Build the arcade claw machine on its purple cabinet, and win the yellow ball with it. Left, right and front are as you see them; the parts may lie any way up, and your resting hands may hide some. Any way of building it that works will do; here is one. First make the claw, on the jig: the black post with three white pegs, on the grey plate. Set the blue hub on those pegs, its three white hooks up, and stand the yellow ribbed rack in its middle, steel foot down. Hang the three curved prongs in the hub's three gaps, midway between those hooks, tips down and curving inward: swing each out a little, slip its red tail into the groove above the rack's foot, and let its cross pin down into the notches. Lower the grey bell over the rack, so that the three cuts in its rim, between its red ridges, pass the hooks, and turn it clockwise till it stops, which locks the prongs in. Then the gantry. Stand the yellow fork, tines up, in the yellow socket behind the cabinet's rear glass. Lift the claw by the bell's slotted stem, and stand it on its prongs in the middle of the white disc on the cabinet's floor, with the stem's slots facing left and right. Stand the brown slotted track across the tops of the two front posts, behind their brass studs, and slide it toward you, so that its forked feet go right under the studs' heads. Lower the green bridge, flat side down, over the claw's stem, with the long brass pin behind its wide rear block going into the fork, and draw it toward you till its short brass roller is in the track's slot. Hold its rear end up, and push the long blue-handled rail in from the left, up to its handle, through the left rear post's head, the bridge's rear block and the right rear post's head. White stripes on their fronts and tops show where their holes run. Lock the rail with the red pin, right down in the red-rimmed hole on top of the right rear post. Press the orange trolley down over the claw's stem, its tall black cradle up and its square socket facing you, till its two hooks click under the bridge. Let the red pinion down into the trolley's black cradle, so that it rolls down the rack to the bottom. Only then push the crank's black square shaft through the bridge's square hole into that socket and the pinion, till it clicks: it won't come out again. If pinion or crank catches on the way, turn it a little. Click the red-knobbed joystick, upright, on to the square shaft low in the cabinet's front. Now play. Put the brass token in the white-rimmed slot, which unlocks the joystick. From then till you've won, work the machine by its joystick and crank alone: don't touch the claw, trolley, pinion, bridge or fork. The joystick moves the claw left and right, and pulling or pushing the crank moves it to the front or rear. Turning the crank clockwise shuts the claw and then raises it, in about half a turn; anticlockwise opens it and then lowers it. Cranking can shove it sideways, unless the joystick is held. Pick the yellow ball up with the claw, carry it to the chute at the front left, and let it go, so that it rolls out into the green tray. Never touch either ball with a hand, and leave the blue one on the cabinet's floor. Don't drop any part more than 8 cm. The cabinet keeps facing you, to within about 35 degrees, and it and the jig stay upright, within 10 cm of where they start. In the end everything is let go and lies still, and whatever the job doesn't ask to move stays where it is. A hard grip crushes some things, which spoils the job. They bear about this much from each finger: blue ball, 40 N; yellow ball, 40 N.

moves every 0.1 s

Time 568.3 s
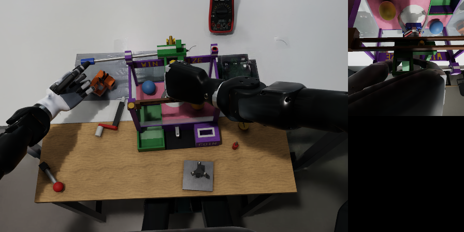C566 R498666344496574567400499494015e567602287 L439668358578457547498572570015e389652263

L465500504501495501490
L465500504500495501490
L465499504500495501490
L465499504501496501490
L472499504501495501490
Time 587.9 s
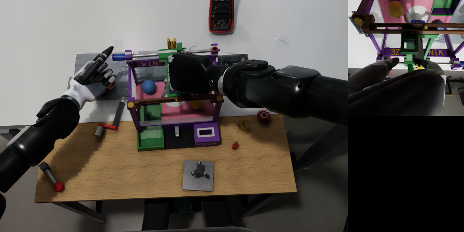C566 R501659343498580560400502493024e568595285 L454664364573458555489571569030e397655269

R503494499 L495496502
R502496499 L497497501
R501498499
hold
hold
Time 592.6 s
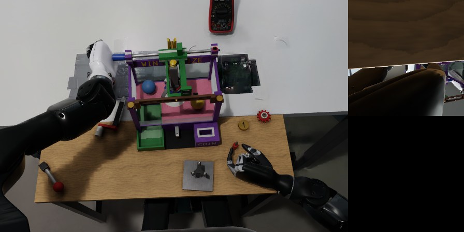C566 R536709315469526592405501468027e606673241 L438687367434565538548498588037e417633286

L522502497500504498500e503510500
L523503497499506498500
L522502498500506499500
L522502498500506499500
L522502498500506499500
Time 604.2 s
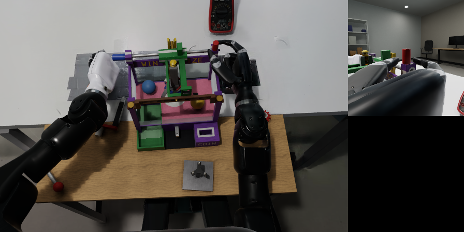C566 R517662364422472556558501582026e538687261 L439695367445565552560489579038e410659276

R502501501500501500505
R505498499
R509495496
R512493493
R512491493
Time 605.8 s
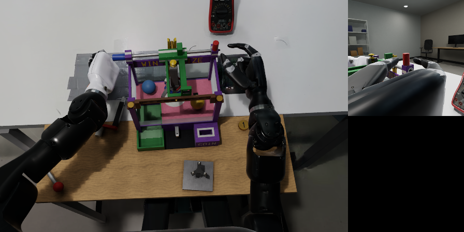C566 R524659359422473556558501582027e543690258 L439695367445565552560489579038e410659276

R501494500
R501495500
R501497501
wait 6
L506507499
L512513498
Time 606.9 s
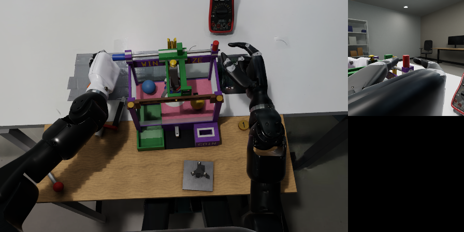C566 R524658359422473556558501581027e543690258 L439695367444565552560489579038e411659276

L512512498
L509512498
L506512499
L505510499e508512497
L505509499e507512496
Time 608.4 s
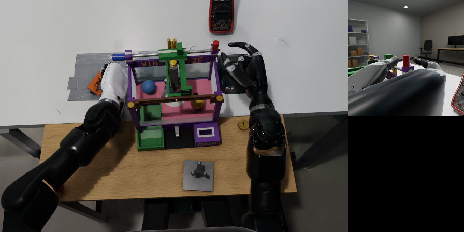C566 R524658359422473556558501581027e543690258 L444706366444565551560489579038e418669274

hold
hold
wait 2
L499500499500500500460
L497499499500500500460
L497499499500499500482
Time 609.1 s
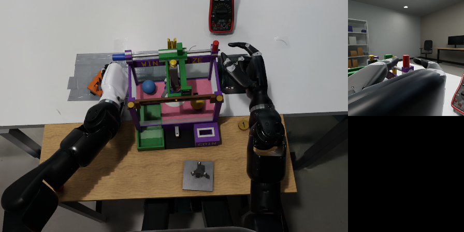C566 R524658359422473556558501581027e543690258 L444707366445565551560489579023e418669274

L498500499500499500482
L498499500500500500482
hold
hold
hold
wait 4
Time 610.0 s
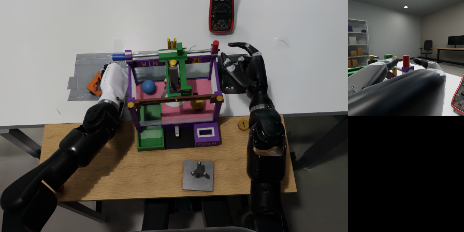C566 R524658359422473556558501581027e545690258 L444707366445565552560489579023e417669273

R506510496502496492522 L500491500
R511519492505492484522 L500482501
R521528490507490475513 L495470501501501500490
R527535489506489469505 L490460502502503499490
R530535488505489466500 L480453499503507499490
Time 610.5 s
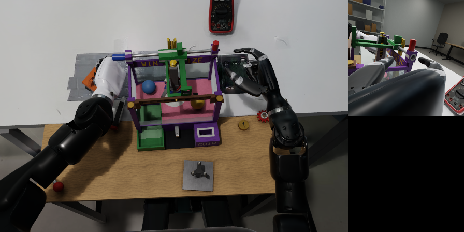C566 R530667355408495540540475588045e561689257 L442696365447566553563488577023e411664273

R531533488504489466500 L471451496503509500490
R529530489502489466500 L467450490502511501490
R528528489500489465500 L469450484502512500490
R527526489499489465500 L480450478500515499490
R527525490499489466500 L489452474497518499490
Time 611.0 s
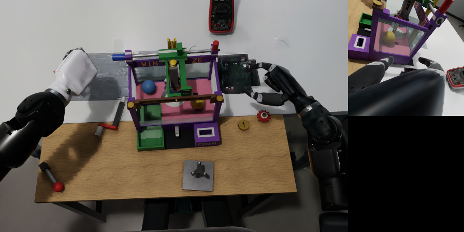C566 R542682349414546521501460592046e582681258 L431675356462568563579488560023e392649267

R526524490497490466500 L512458485496519499490
R526524489495491465500 L529464498495519498490e501457513
R525522489494492465500 L539467508495516498490e514454523
R524521490493493466500 L534465514497512500490
R522520490491494467500 L528462517500509500490
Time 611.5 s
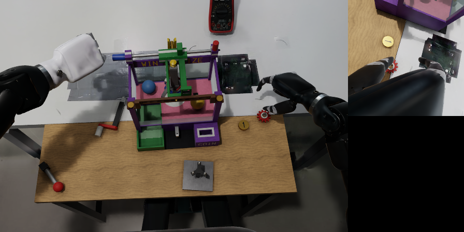C566 R553695343453588503468479592046e593670261 L444659356482575564592489538023e392629271

R522520491490495467500 L528459517501508500490
R514521494493497475500 L524455515502507501490e525442513
R507523496495498482500 L522449515504506501490
R501525495497499491500e497501502 L523445513506505501490
R497524496498500497500 L526445510506505500490
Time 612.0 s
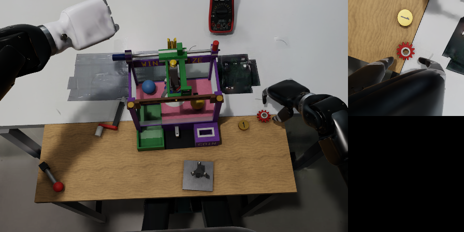C566 R559706341484599494461499592046e594666264 L455639362491573567595487527023e403606276

R498514498 L536457501504508500490e530457502
R499508498 L543468496503509500490e530466503
R499503499 L549490489500509500490
R499503499 L551506484498509499490
R499503499 L551517479496510499490
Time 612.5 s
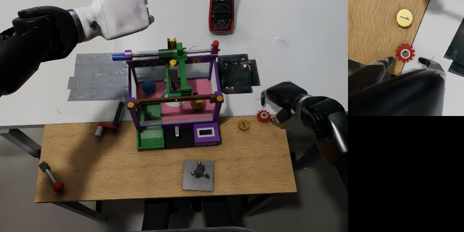C566 R559708341484598493461500592046e593666264 L476631358502573568598486512023e414595279

R500503499 L549521477495510499490
R500502499 L547519476495509498490e521497506
L545517475495509498490e522495505
L533518480497507500490
L525517485498505499490
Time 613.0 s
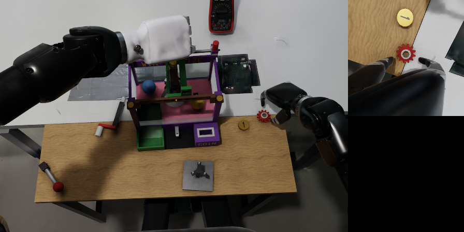C566 R559708340484599493461500592046e593667264 L496640347513578561599484500023e422596282

L513519493499503499490
L505521497
L502513500e504500501
L502505500e505496500
hold
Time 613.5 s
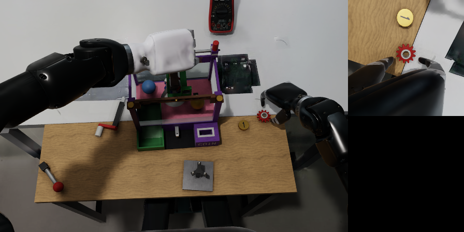C566 R559708340484599493461500592046e593667264 L497647346514579560599484499023e424598283

L502497501
L502498500
L502498500
L502499501
hold
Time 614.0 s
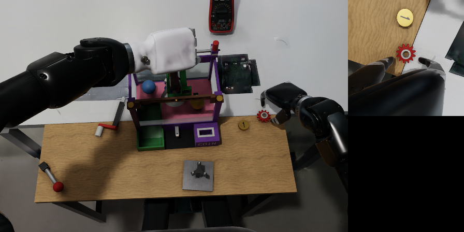C566 R559708340484599493461500592046e593667264 L498647346515579560599483498023e424598283

hold
hold
hold
L500500501498499501490
L501501502496499502490
L501505501496500502490
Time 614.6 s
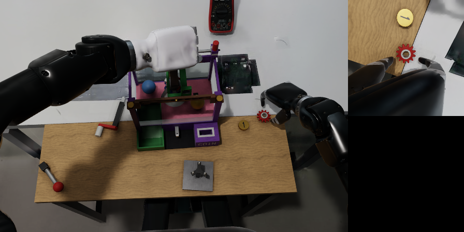C566 R559708340484599493461500592046e593667264 L499646347514580558599483499023e425597284

L500507501
L499507500e507494499
L499508499e508493499
L500506500
L502505499
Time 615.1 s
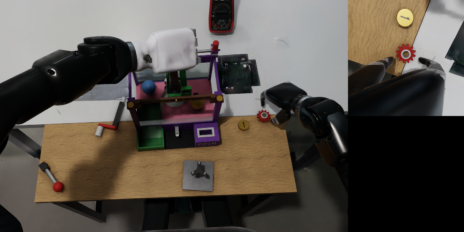C566 R559708340484599493461500592046e593667264 L498649347513581557599484500023e428596284

L502507499
L501508498
L500509498
L500510499e506498500
L500509499e507497500
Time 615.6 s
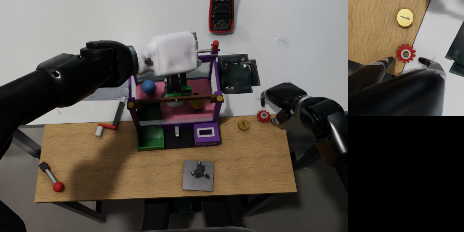C566 R559708340484599493461500592046e593667264 L499652347514581557599483500023e429597284

L500509499
L501506499
L501505499
L500503498
L500503498
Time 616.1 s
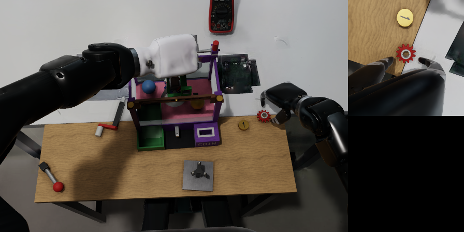C566 R559708340484599493461500592046e593667264 L499654347513581557599484500023e430597285

L500502499
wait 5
L499502500501500501490
L499503500502500501490
L499504499
L499506499502499501490
L499508499
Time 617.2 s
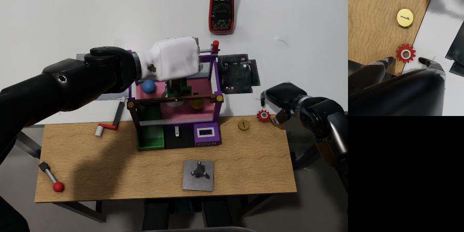C566 R559708340484599493461500592046e593667264 L500655347514579559599484499023e430597285

L499510499
L498512499
L498512498
L499511498e504501501
L499511499e505501501
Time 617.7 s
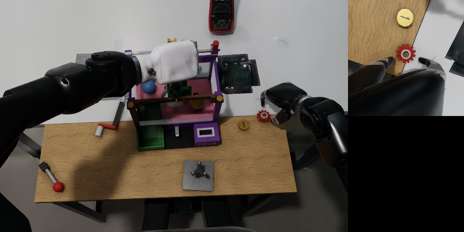C566 R559708340484599493461500592046e593667264 L499658347513579560599484500023e430598285

L500508498
L500506498
L500506498
L500506498
L499506498
L499506498
L500500500500500500490
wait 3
L499500499
L498498497499500501490
L498499496499501502490
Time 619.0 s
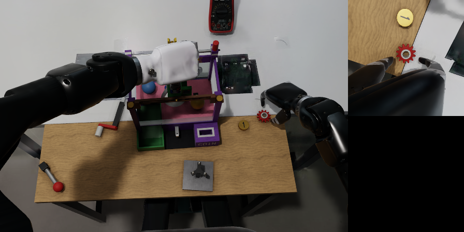C566 R559708340484599493461500592046e593667264 L499658347513579560599485499023e430598285

L499499496
L499502497
L500505498
L499505499
L499506499
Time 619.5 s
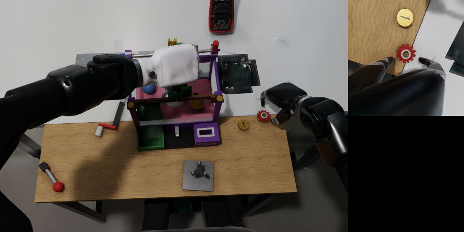C566 R559708340484599493461500592046e593667264 L499659346512579560599485499023e430598285

L500506499
L500505500
L499503500
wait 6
L500503500497500500490
L500504500495500498490
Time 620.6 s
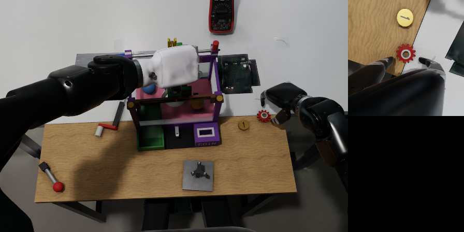C566 R559708340484599493461500592046e593667264 L499660346512580559599486499023e431599285

L500506500494500497490
L500508499494500497490
L499508500496499498490
L500508499
L500508498
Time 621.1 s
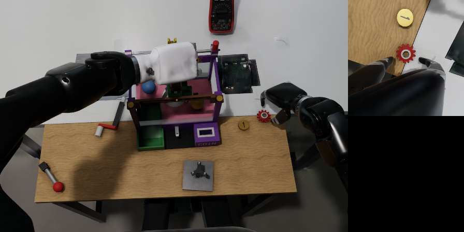C566 R559708340484599493461500592046e593667264 L499660346516582555598481500023e430600286

L500508497
L500508497
L500508497
L500508497
L500508498
L499503498500500502490
L498498499502500503490
L498495499504500504490
L499491499505500504490
L499491500504500502490
L500493500
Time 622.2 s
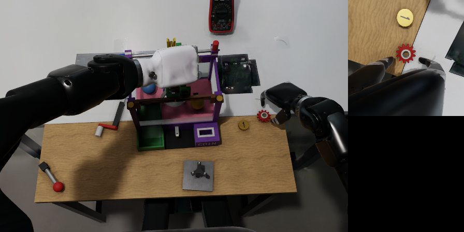C566 R559708340484599493461500592046e593667264 L499660345511581558599487499024e431598285

L501494500
L501494501
L501494501
L501494501
L500495502
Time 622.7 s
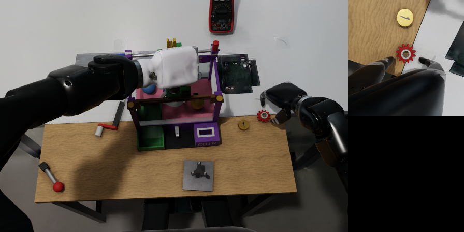C566 R559708340484599493461500592046e593667264 L499660345511581558599487499024e431598285

L499495502
L499496502
L499496502
L500497502
L500497502
L500497502
L500497501
L500498501
L500498501
L501498501
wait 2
L500501501500500500524
L500503500500500500524
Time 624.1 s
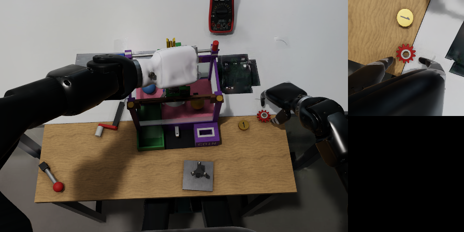C566 R559708340484599493461500592046e593667264 L499659346511580559599487499029e430597285

L500503500500500500517
L499509496498501501506
L498506493
L496500490497501501500
L491489484497500501500
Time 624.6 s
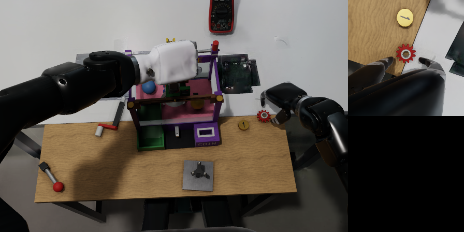C566 R559708340484599493461500592047e593667264 L498655345512579561599486499037e429595284

L487482479497500502500
L490490484
L495501491
L498511494497501501500
L499514493496501502500
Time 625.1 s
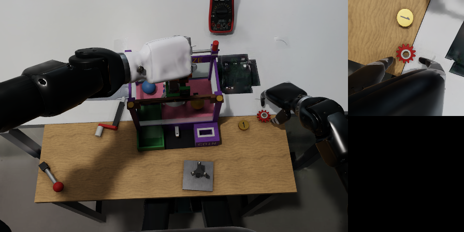C566 R559708340484599493461500592047e593667264 L495647342512578562599486499037e425589280

L499514494496501502500
L500513494497501502500
L500509495
L500506496
L499503499
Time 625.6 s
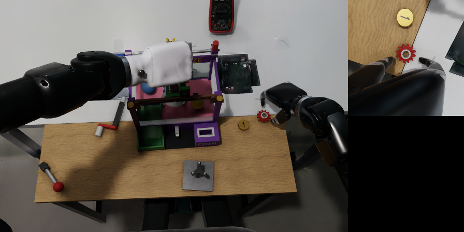C566 R559708340484599493461500592047e593667264 L496650341512579560599486498037e425590280

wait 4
R499503500
R498506500
R497508499
R499507499
R499507499
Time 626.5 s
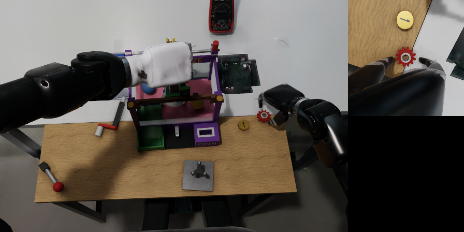C566 R558710340484599493461500592047e593668263 L495650341511580559599487499037e425590280

R500508500501499500500
R499508499
R500507499
R500506499
R500506500
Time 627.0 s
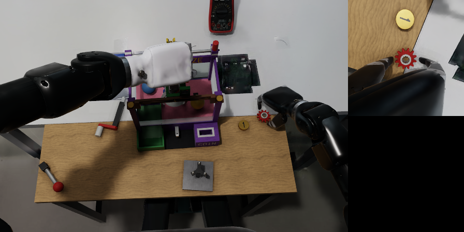C566 R557713340484598494461499592047e592669263 L495650341511580559599487499037e425590280

R500506500
R500504500
R500500500
hold
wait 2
R501500499500500500460
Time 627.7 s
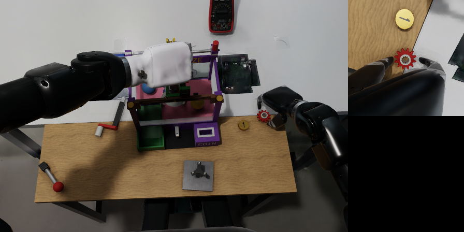C566 R557713340484598494460499592042e592669263 L495650341511580559599487499038e425590280

R502500498500500500460
R502500498500500500467
R502500499500500500467
R502500499500500500467
hold
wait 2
